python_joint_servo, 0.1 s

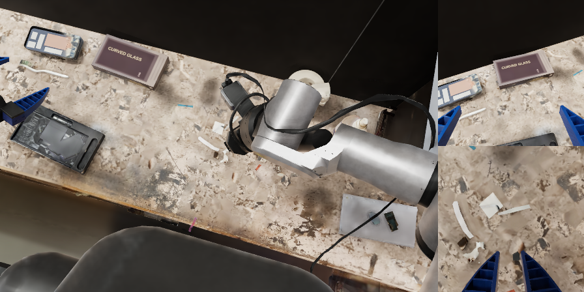R joints -74 -38 82 -93 118 -57 119, 387 -9 75, 20 24 -95, 76 -65 0, 22. L joints 13 29 49 -117 -101 -79 -46, 334 419 232, 75 -31 -58, -36 -93 2, 102. Camera 141 -21 905, 24 7 -97, 27 -96 0
right.servo_j([-1.283, -0.657, 1.429, -1.626, 2.056, -1.001, 2.086])
right.gripper.move(0.022)
left.servo_j([0.228, 0.512, 0.849, -2.034, -1.768, -1.382, -0.800])
left.gripper.move(0.102)

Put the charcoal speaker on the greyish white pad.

right.servo_j([-1.267, -0.659, 1.440, -1.619, 2.070, -0.987, 2.083])
right.gripper.move(0.023)
